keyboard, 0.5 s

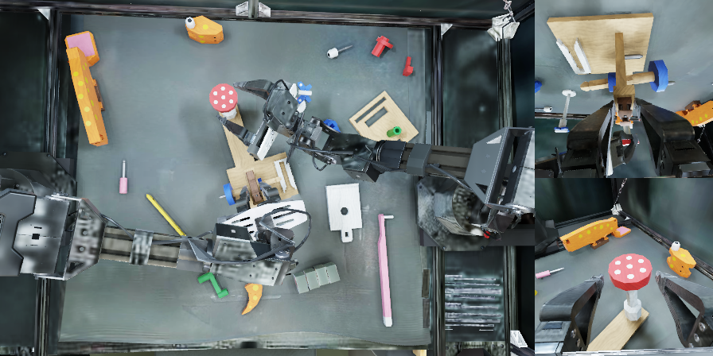R -29 713 183, -88 22 43, 45 5 89, 63. L 19 732 17, -13 87 48, -96 2 -29, 22. Camera 846, 6 100 5, 100 -6 0

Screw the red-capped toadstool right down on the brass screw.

R> d12 r2 s8 L> x22
